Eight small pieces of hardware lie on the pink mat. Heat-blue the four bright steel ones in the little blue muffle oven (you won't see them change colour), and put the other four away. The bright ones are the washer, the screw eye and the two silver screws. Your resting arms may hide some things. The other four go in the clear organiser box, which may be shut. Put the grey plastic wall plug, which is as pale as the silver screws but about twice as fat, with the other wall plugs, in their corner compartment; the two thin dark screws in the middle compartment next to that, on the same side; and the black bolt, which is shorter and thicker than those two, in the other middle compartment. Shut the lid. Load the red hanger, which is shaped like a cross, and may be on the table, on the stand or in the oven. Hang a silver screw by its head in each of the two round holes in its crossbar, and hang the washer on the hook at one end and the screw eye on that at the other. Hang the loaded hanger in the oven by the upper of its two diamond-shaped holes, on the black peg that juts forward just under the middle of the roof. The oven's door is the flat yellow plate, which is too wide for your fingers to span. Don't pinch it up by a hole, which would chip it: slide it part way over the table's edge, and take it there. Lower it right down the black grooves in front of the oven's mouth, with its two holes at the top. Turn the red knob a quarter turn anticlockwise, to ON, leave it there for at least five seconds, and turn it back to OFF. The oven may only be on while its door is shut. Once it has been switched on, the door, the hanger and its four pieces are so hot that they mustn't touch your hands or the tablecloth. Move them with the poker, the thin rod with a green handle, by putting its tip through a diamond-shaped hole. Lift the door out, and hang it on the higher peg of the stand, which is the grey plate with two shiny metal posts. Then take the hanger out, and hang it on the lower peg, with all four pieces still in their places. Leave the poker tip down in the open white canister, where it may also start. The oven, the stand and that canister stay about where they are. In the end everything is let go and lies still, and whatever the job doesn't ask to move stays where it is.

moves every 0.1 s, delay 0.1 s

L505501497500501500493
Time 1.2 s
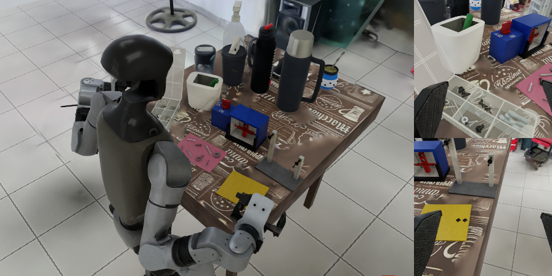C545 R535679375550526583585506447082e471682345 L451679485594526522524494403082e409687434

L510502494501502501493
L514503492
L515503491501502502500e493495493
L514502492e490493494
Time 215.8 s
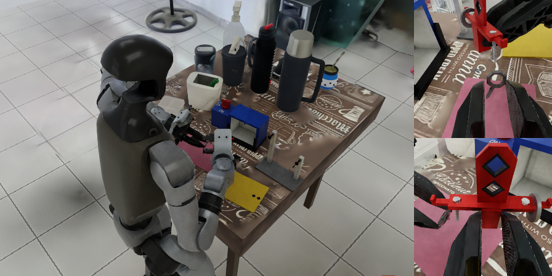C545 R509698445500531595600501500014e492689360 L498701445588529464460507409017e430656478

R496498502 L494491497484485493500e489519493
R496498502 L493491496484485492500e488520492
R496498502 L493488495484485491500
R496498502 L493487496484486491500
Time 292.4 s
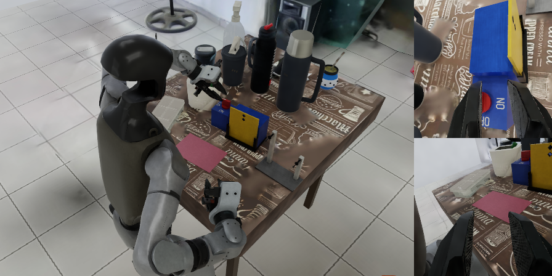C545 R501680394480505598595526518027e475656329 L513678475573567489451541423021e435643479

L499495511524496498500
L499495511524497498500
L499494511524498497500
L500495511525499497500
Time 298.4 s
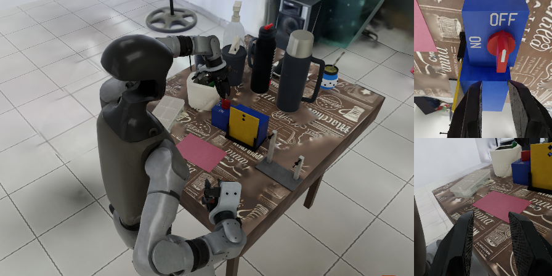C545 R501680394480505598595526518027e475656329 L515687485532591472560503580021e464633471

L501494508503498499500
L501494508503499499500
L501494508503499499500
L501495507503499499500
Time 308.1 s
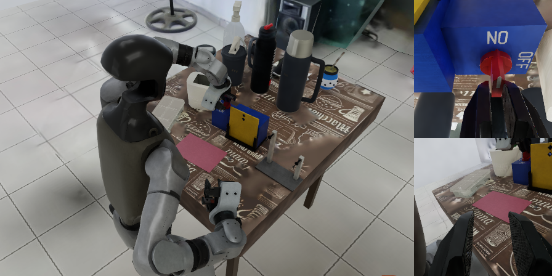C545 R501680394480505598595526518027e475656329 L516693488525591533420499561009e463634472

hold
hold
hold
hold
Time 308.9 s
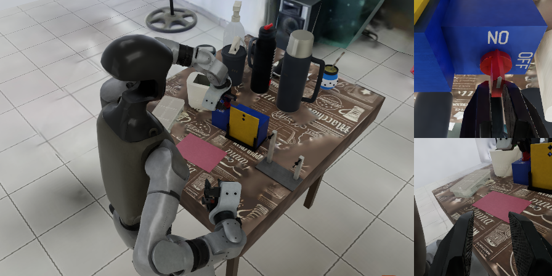C545 R501680394480505598595526518027e475656329 L516693488524591534420499559009e464634472

hold
hold
hold
hold
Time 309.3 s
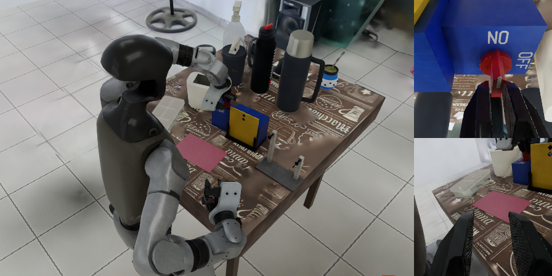C545 R501680394480505598595526518027e475656329 L516693488524591534420499559009e464634472

hold
hold
hold
hold
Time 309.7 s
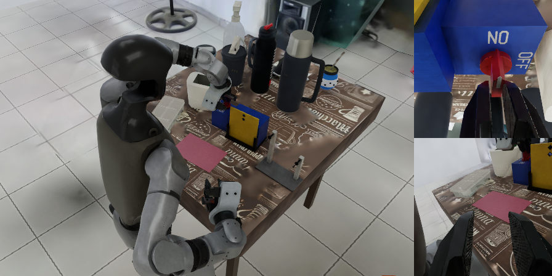C545 R501680394480505598595526518027e475656329 L516693488524591534419499559009e464634472

hold
hold
hold
hold
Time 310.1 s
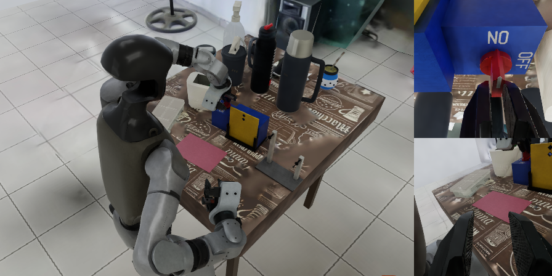C545 R501680394480505598595526518027e475656329 L516693488524591534419499559009e464634472

hold
hold
hold
hold
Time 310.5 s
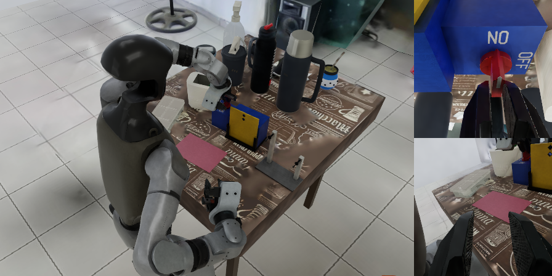C545 R501680394480505598595526518027e475656329 L516693488524591534419499559009e464634472

hold
hold
hold
hold
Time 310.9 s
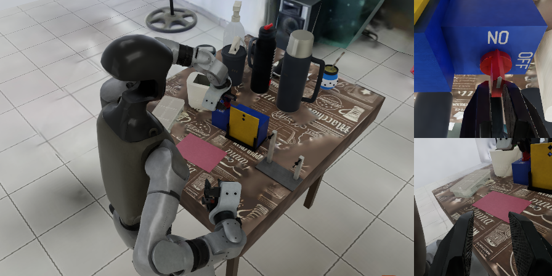C545 R501680394480505598595526518027e475656329 L516693488524591534419499559009e464634472

hold
hold
hold
hold
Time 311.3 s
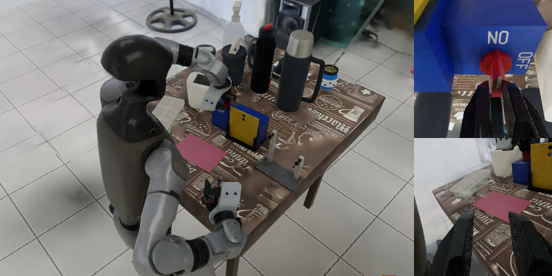C545 R501680394480505598595526518027e475656329 L516693488524591534419499559009e464634472

hold
hold
hold
hold
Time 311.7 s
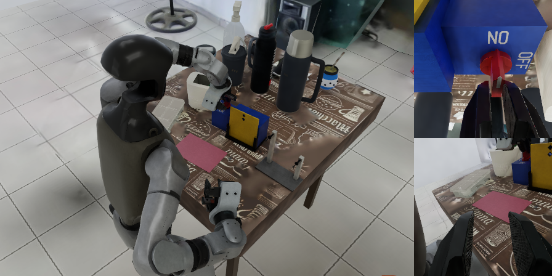C545 R501680394480505598595526518027e475656329 L516693488524591534419499559009e464634472

hold
hold
hold
hold
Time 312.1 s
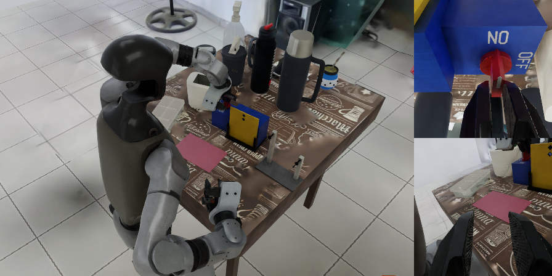C545 R501680394480505598595526518027e475656329 L516693488524591534419499559009e464634472

hold
hold
hold
hold
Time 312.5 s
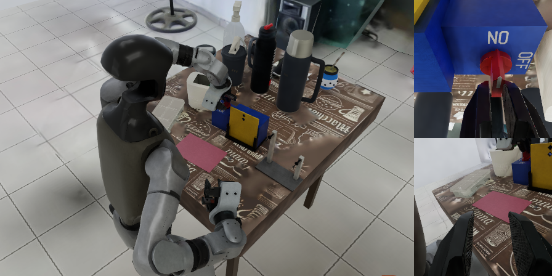C545 R501680394480505598595526518027e475656329 L516693488524591534419499559009e464634472

hold
hold
hold
hold
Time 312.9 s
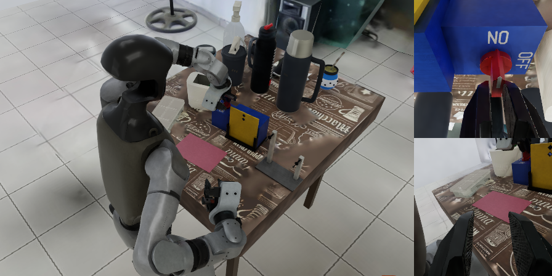C545 R501680394480505598595526518027e475656329 L516693488524591534419499559009e464634472

hold
hold
hold
hold
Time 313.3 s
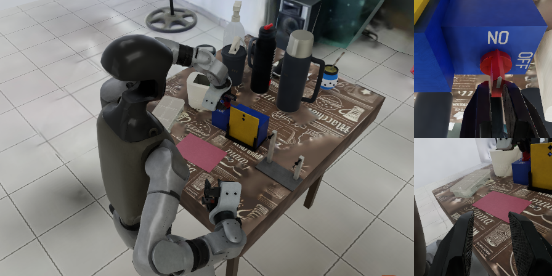C545 R501680394480505598595526518027e475656329 L516693488524591534419499559009e464634472

hold
hold
hold
hold
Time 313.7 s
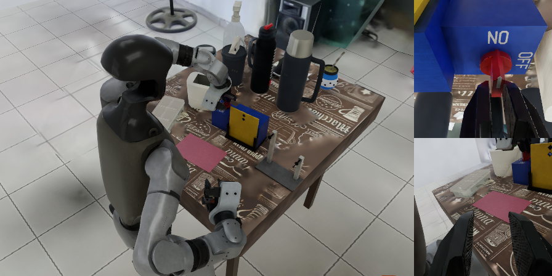C545 R501680394480505598595526518027e475656329 L516693488524591534419499559009e464634472

hold
hold
hold
L501500500500505500500
L501500500500510500500
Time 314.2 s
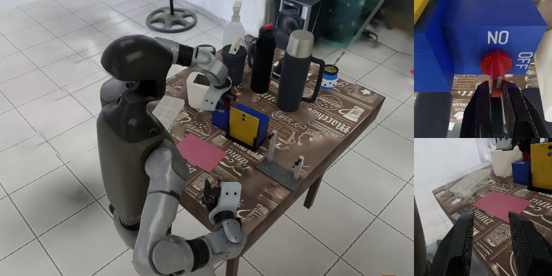C545 R501680394480505598595526518027e475656329 L516693488524591534420499560009e463634472

L500500500500517500500
L500500500500520500500
L500500499500522500500
L501500500501523500500
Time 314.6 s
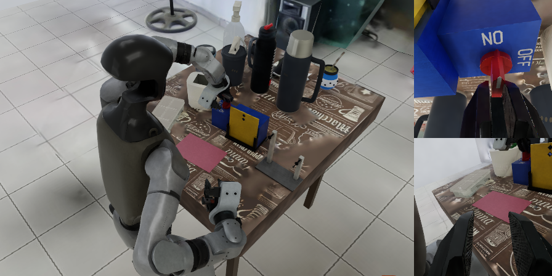C545 R501680394480505598595526518027e475656329 L516693488530591528432500574009e462634472

L501500500501523500500
L500500500501523500500
L500500499500523501500
L500500499500523501500
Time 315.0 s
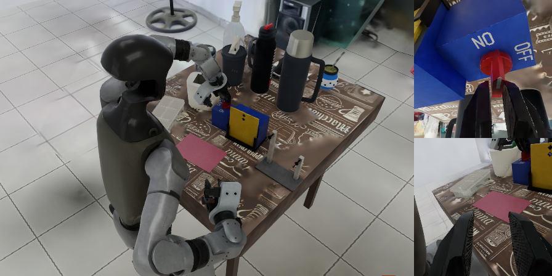C545 R501680394480505598595526518027e475656329 L516693488537591519455500589009e461633472

L500500500501523501500
L501500500501523500500
L501500500501523500500
L500500500500523500500
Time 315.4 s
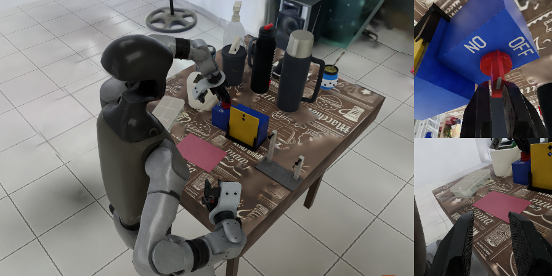C545 R501680394480505598595526518027e475656329 L517694487541591508480500598009e461632472

L500499500501524500500
L500500499501524500500
L500500499501524500500
L501500499500523501500
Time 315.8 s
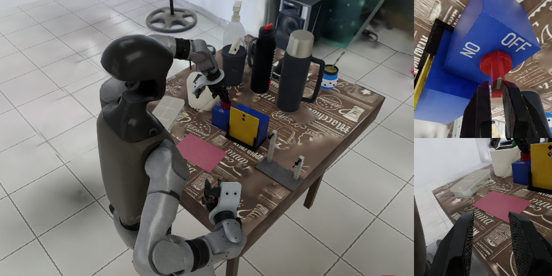C545 R501680394480505598595526518027e475656329 L517694487542591497508500600009e462632472

L501500499500524501500
L500499500501524500500
L500499499501523500500
L500499499501522500500
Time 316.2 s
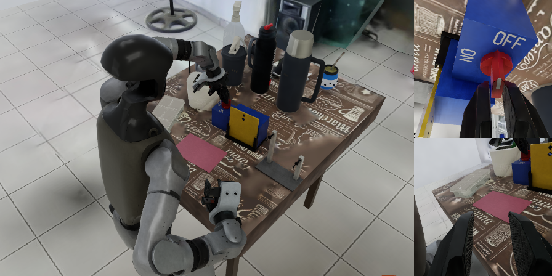C545 R501680394480505598595526518027e475656329 L517694487539591485534501594009e463634472

L500499499501519500500
L501499499501517500500
L501499499501513500500
L501499499501510500500
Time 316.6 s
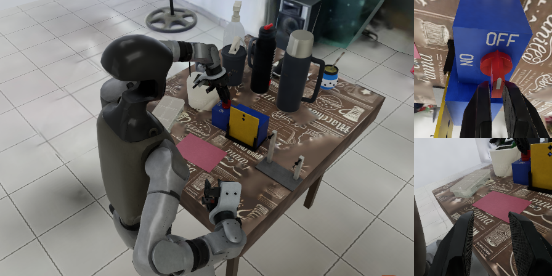C545 R501680394480505598595526518027e475656329 L516694487536591478552501585009e464637472

L501499498501507500500
L501499499500504500500
hold
hold
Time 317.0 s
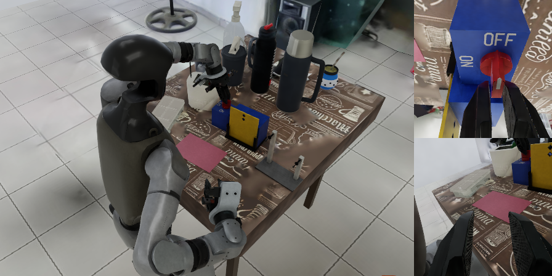C545 R501680394480505598595526518027e475656329 L516694487534591476557501582009e465638472

hold
hold
hold
hold
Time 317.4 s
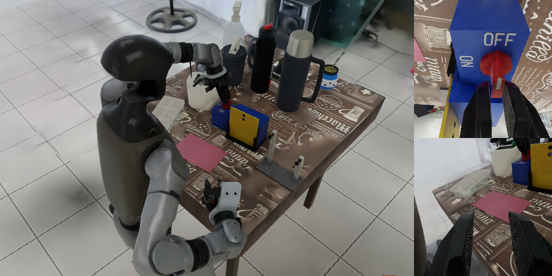C545 R501680394480505598595526518027e475656329 L516694487534591475557501582009e465638472

L501499499501501500513
L500499499501501500513
L500499501501500500508
L500497505
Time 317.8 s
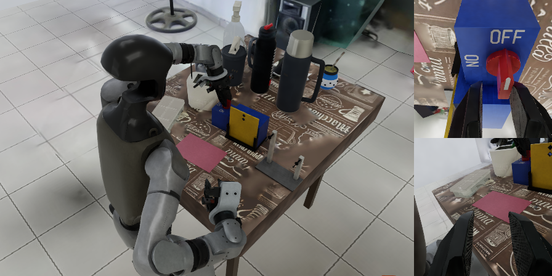C545 R501680394480505598595526518027e475656329 L517694485532591474559502580021e466638471

L500496505
L500496505
L499484506
L497472507
L498468507500497497500
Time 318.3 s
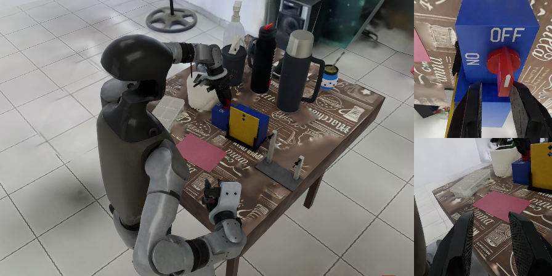C545 R501680394480505598595526518027e475656329 L517692485532591474560502580021e465637471

L500471508499496496500
L506479506497491492500
L513483506496487487500
L516486504494484484500
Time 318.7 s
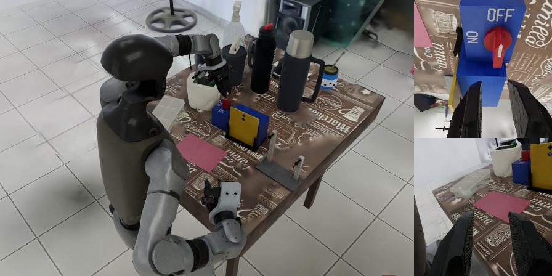C545 R501680394480505598595526518027e475656329 L517685486538589473556501583021e463633472

L516488502494483484500
L514489502494481485500e486493504
L513491502493481486500e485494504
L511492503493481486500
